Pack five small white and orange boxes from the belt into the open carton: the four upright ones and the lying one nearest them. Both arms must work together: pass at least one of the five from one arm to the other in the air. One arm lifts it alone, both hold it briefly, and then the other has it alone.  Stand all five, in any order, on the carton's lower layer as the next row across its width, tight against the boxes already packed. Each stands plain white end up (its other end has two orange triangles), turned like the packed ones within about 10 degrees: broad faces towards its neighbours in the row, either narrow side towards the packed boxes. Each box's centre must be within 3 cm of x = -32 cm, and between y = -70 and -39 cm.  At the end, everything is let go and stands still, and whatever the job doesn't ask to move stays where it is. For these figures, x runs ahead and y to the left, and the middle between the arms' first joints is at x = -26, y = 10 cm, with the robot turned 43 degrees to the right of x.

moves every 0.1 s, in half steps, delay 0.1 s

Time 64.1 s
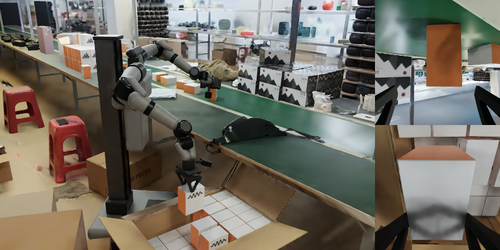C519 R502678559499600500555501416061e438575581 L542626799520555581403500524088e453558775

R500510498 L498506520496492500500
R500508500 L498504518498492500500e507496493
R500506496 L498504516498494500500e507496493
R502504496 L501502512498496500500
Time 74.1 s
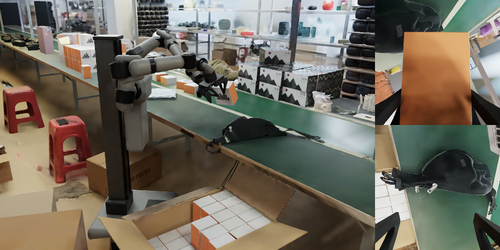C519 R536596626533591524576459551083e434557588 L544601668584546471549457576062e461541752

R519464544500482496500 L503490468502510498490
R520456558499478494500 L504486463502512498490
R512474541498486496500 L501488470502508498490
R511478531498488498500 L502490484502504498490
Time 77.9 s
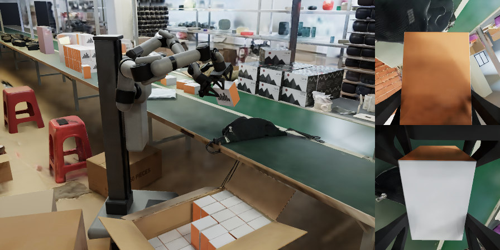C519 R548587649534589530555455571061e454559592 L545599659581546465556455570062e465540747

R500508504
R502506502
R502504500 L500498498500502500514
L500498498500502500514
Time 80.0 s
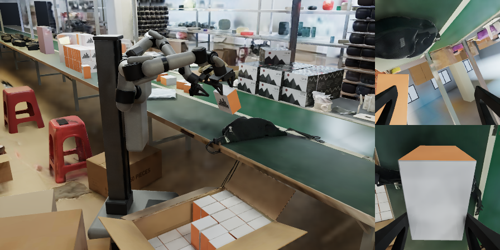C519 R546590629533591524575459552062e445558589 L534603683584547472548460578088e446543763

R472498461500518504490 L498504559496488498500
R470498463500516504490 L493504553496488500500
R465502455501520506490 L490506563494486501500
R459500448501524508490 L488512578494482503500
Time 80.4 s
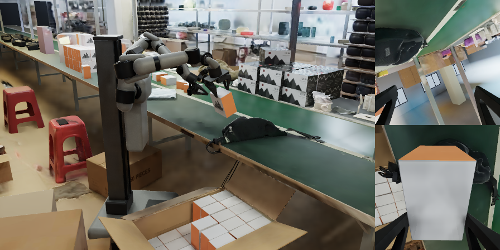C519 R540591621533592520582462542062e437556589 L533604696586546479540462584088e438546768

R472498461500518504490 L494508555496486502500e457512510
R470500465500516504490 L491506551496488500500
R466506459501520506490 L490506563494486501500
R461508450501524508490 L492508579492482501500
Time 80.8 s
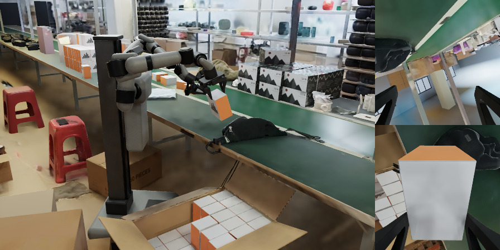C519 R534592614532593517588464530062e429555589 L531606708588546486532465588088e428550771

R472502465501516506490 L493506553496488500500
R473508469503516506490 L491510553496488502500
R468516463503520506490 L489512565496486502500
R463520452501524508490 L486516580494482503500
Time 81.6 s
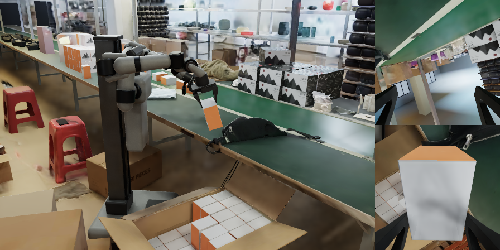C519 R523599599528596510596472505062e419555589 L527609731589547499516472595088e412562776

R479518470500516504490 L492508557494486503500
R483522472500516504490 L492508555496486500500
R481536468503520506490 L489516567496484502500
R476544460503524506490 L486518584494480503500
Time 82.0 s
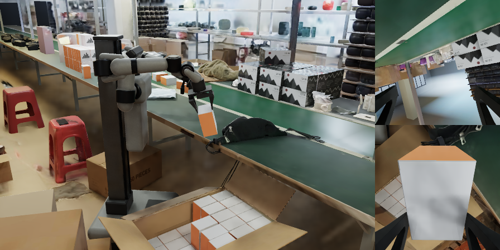C519 R519604593525597508597476492062e416555590 L525611743588547506507475597088e405569777

R483528472500518504490 L490510555494488503500e475510494
R485534475501516506490 L489512553494488503500e479502492
R485546473501520506490 L485526568493484507500
R483556468501524506490 L480534578491480507500
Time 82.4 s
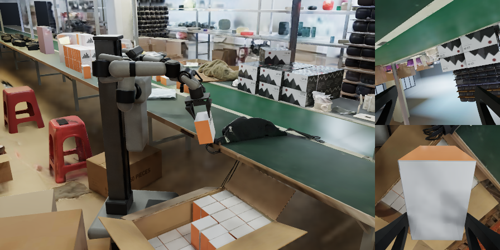C519 R516610588523597505595479479062e414556590 L524611755587547513498478597088e400573776

R484542478501516506490 L488518558494486503500
R488540479501516506490 L487518554494486505500
R487550473501520506490 L485520566494484505500
R487560471501522506490 L482522580494480505500
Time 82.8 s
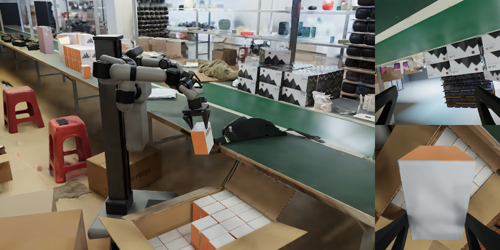C519 R513620583519598503593483466062e415557589 L522613767585549520488482598088e396575775

R488546481503516506490 L487516554494488505500e491492493
R488544483503516506490 L487518552494488505500e495484492
R490552477503520506490 L487518566494484503500
R489560471503524506490 L482522578492480503500
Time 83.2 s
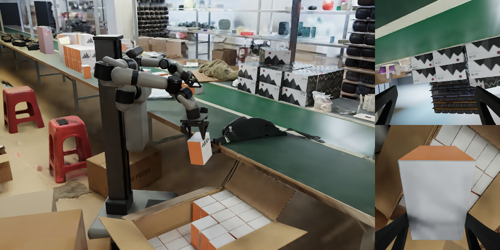C519 R511630578515599501588487455062e417558588 L520616779582551526479485597088e395575774

R488546481503516506490 L488514556494486503500
R486548483503516508490 L489510551494488503500
R488554477501522508490 L488512564492486501500
R489560469501524506490 L484516580494482503500
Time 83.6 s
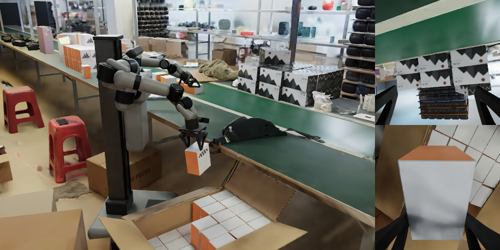C519 R509640574511599500582491443061e421560587 L518618791578553532470487595088e394575773

R490546483503514506490 L489512551494488503500
R488546481503516506490 L491510549494488501500
R488556477503522508490 L488512562494484501500
R485564471501524508490 L486514576494482503500e516476502
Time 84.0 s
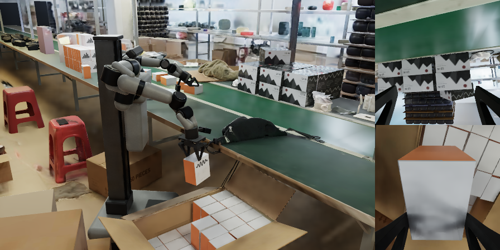C519 R507649569508600500574494433062e425563585 L515621804574555538460491591088e395574773

R486548483503514506490 L491510549496488502500e514478503
R490546485503512506490 L491512549496490502500
R490558477501518506490 L488518560492486503500
R491564475500518504490 L484518578492482503500
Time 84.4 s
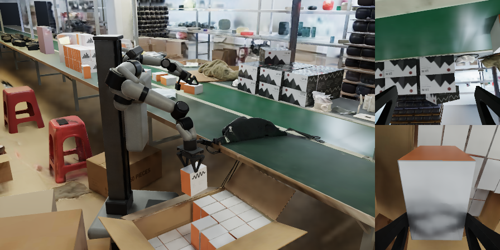C519 R505660565504600500565497424062e430566584 L513621816570556543452493587088e398570774

R489550487503512506490 L491514547496490502500
R495540486502510504490 L493512545496490502500
R501544486500510500490 L490514559494486503500
R498550482500510500490 L484516576494482503500
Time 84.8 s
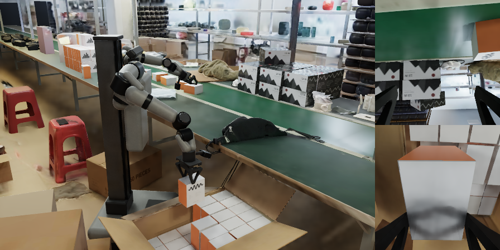C519 R503671562501600500558500419062e435571582 L511624828566559547444496583088e402568775

R493540493502506504490 L491514547496490502500
R498526496 L493514545496492502500
R504516496500502500490 L490514559494488501500
R505514493 L483516574494484503500
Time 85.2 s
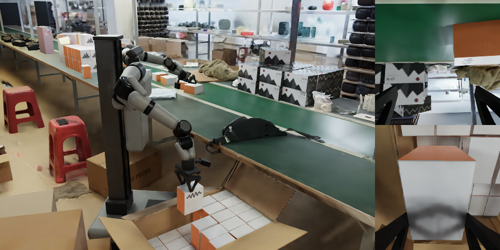C519 R501679560498600500555501417062e438575582 L509625840561561551437498578088e407565777

R504510496 L491514547496490502500
R502506500 L496512537496492502500
L496510539496492500500
L492508543498490502500
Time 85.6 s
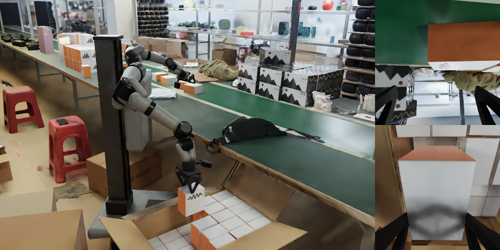C519 R502680559499600500555500416062e439576582 L507628850556563554431499573088e415562778

L493508533496492502500
R504498498 L498506522
L497506514
L495506513498496500500
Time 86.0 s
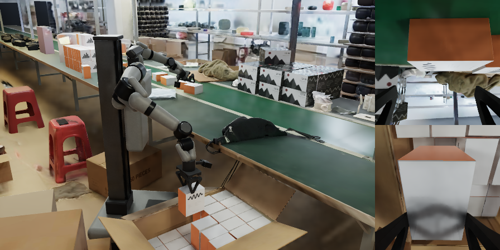C519 R502679559499600500555500416062e439576582 L506628856554564555429500570088e420561779

L497504514
L498502516500496500500
L498502516498496500500
L498502516
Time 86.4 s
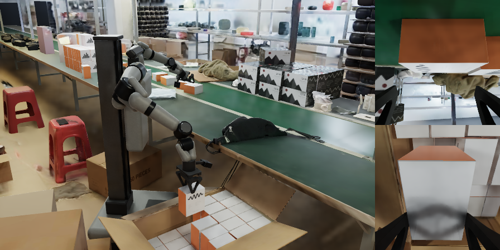C519 R502679559499600500555500416062e439576582 L505629859552564556427500568088e422561779

L497504512498496500500
L497506506
L498502504
L498500504
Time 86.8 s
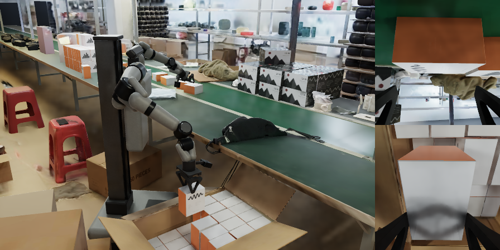C519 R502679559499600500555500416062e439576582 L505629861552565556426501568088e424561779

hold
hold
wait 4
R502512500 L501498510496496496500
R504522500498502502490 L502496520491490493500
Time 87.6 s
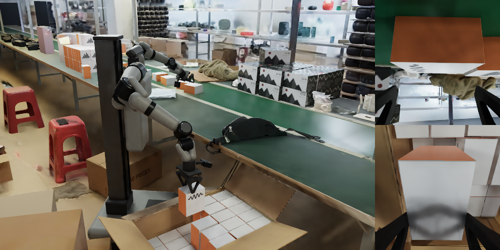C519 R502680559499600500555500416062e440576582 L505629861551565556425502566088e425561779

R504548504 L505496530485486489500
R507568507 L506496536478484486500
R498552504 L502502522485490493500
R497552506 L502510520487490493500
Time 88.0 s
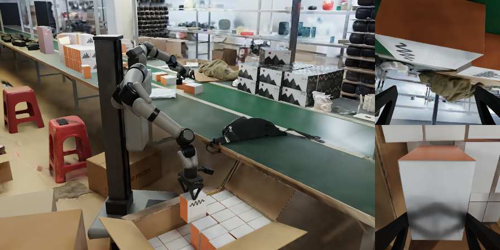C519 R503689559498600499554500416062e444582581 L505626869551566555419515557088e432561780

R502562502 L505512526481486490500
R506548501 L502508524487490493500
R497556508 L501534508492496497500
R500566504 L502554504492496497500
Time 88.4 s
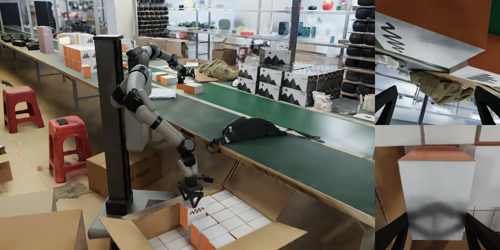C519 R504699560499600500554500416062e448588581 L506628874551567554416525548088e440563781

R500550500 L500542504
R505536493 L500528502
R520526476 L500522502
R523510472 L509516491
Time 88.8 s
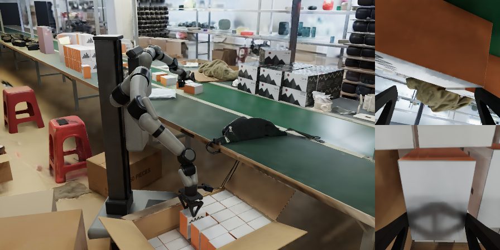C519 R505709558498600499553500415062e451596582 L506635874551568553416527546088e444566782

R516506484 L520506480
R507508493 L533500465502500498500
R502510498 L534496456506498495500
R498508500498498500514 L539498450505500493500
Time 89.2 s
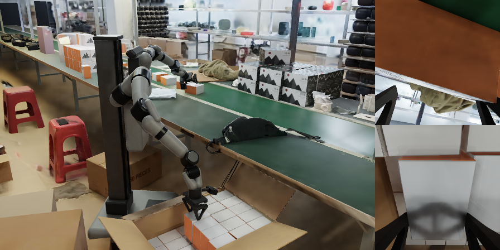C519 R509710555499600499553500415062e454599583 L511637869551567554416527547088e443565782

R498504500498498500507 L542494456505500493500
R500500498498498500506 L540496462508496495500
R498502498 L543496464508496495500
R498492500 L549500467504486498500
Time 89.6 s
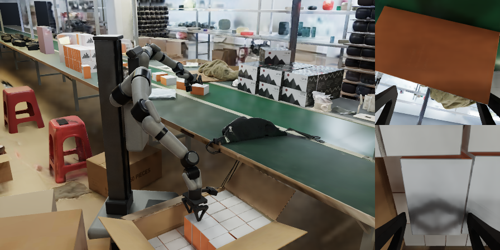C519 R509710554499600499554499416068e454599583 L521636861553562557416528547089e440563781

R498482500 L554500474502474500500
R498454500 L555502470500480500500
R493430495 L550500473498486498500
R499446490 L523498490500492500500
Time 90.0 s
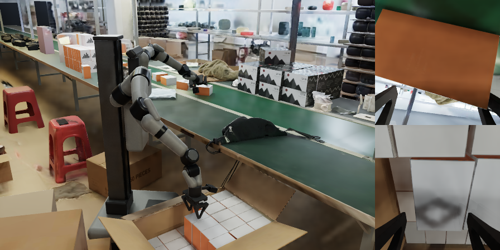C519 R509706556499600499555499416068e453596583 L529637857544561566410528534089e444563781

R497450492 L506488495
R490440501 L498478498
R486460501 L498482498
R499466492 L505474493503500508500
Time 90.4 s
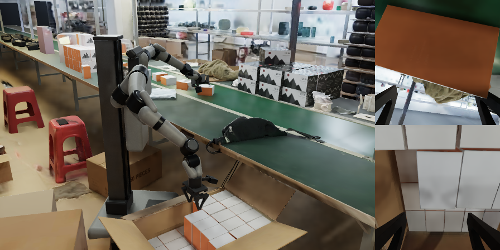C519 R509696555500600498555498417068e450589582 L532635856543561567410528532089e445563780

R494478501 L509464493506500518500
R494486503 L527466489511502525500
R494492501 L539482490513502531500
R490498501 L543498484511504533500
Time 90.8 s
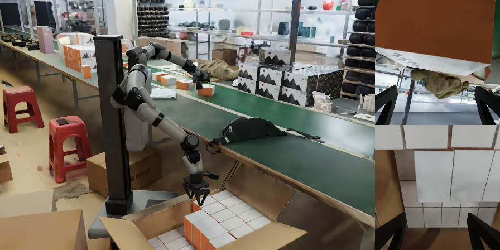C519 R510691554501600497555497416068e448586582 L533630856533563570406514531089e447562779

R492500501 L541500486511502533500e554512493
R492500503 L533508491514500535500
R492500503 L527516493514500537500
R494500501 L514536499509498529500
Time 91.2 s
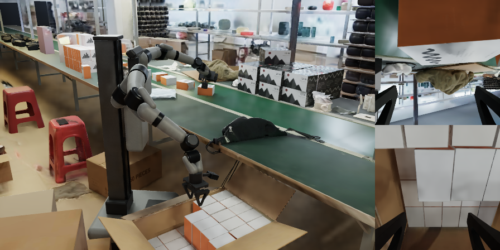C519 R509691554500600498555498416068e448586582 L542628854519562576406490532089e458564777

L510540501506496518500
L498534504505498514500
L487522509501496510500
L483510514498494504500
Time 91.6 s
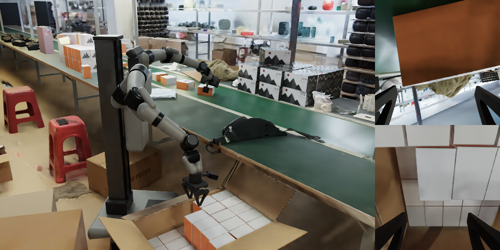C519 R509691554499600498554498416068e448586582 L543635854510561578407478530089e466568775

L484506516498494502500
L485508512498494502500
L489506507
L490504505
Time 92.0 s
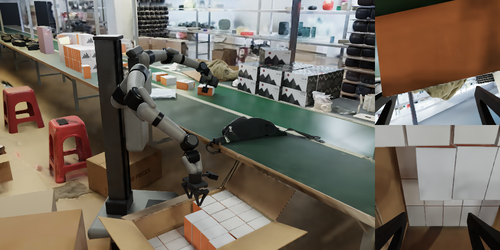C519 R509691554499600498554499416068e448586582 L541636857507562578406478526089e467569775

L487502507498496502500
L485502512496494502500
L485502512498496504500
L490502505
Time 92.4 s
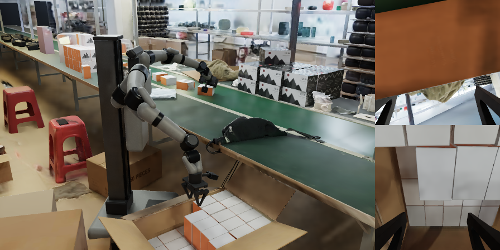C519 R509691554499600498554499416068e448586582 L540636858505563578406478524089e468570775

L494504499
L494504499
L496502500
L496502500
L496504498
L496502500
hold
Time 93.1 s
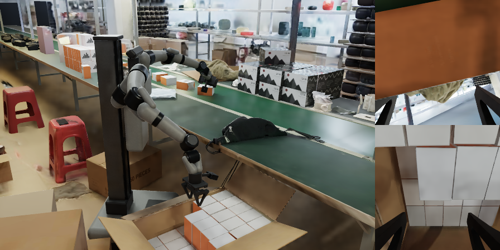C519 R509691554499600498554499416068e448586582 L539636858504563577406477524089e468570775

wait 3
L494502503
L488504503
L488504503
L483502510500502498500
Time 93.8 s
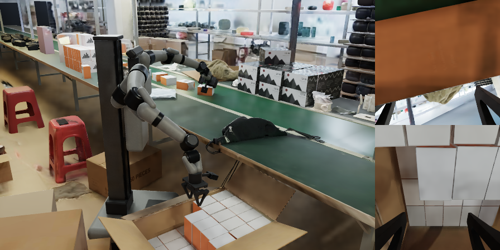C519 R509691554499600498554499416068e448586582 L539637857505564577406476525089e467570775

L485504514
L489508513
L495512507
L496518502
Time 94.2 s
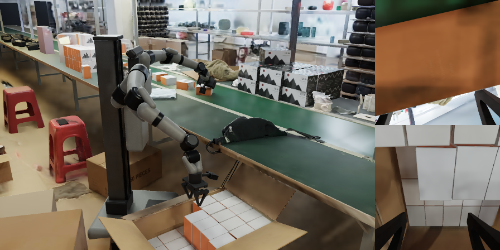C519 R509691554499600498554499416068e448586582 L537638859505564577406476525089e466570776

L494522503
L494528501
L492528501498502502496
L492526499
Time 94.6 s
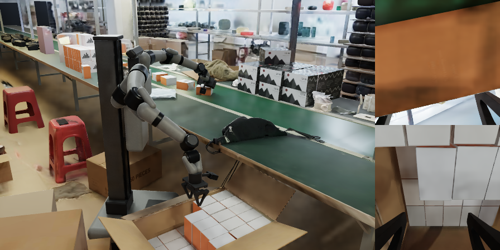C519 R509691554499600498554499416068e448586582 L537638860506562578406478524089e466570776

L488524499496502496495
L486520499493502491506
L482516498493502487500
L480514498492500485500
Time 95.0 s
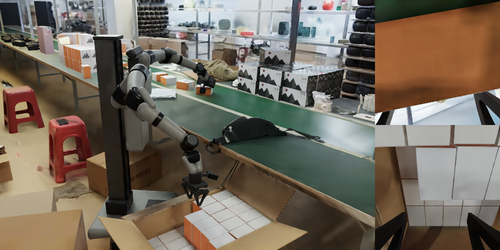C519 R509691554499600498554499416068e448586582 L536638860509562578405483525087e463569777

L478512500490500481504
L476512500490502479500
L474510501490502477490
L474510499490502477490
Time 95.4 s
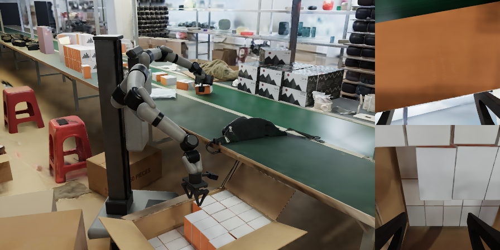C519 R509691554499600498554499416068e448586582 L534635861520563575403499526086e456566779

L472510499489500473490
L468510499489500471500
L464512502489502469500
L460512504489500469500
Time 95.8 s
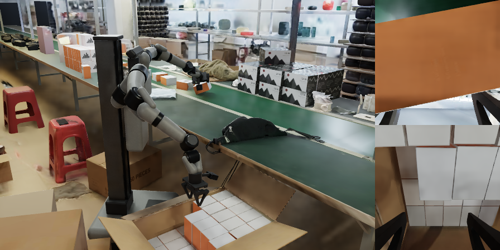C519 R509691554499600498554499416068e448586582 L530632862534560572406523526081e447564781

L456514504489500467507
L456516504489500467500
L456518504489500469500
L456520504489500469500
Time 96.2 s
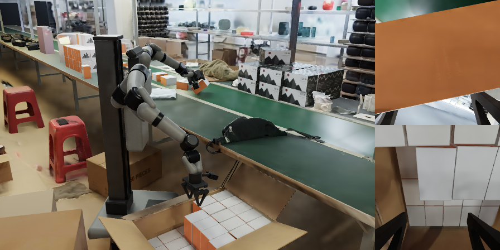C519 R509691554499600498554499416068e448586582 L524629864551553568416549524079e439563782

L454522505489500469500
L454524505489498469500
L456522502489498469500
L456520504489500469500
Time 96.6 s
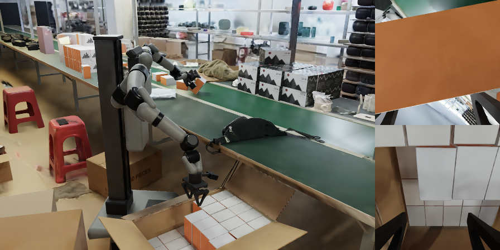C519 R509691554499600498554499416068e448586582 L518629865564542565433571521079e436563782

L448510507498500500500
L439500510507500531500
L437500508506498542500
L437500510506498540500
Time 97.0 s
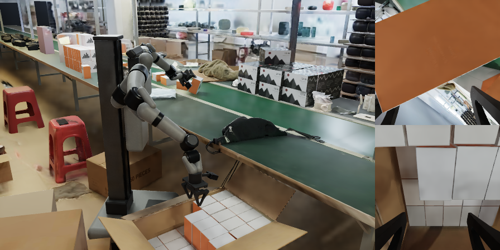C519 R509691554499600498554499416068e448586582 L509629867562544565430569521078e431562781

L447500509508500537500
L453494511510500535500
L472488503507500525514
L482482500504498516512
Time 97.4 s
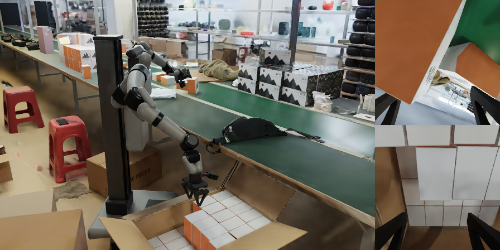C519 R509691554499600498554499416068e448586582 L500628869549554568415547524080e423560779

L489472475508498519507
L487468451513498527500
L492468439513498525500
L490470439514498521500
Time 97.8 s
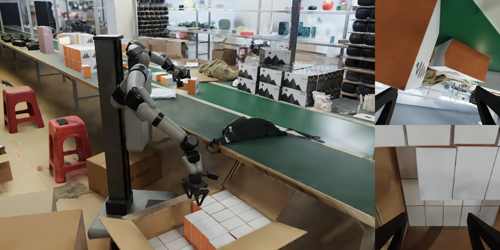C519 R509691554499600498554499416068e448586582 L496626862537560572407527525089e415559777

L495478452512498515500
L509478455509498511500e487492491
L521476454509496511500e498490496
L525486449507498511500
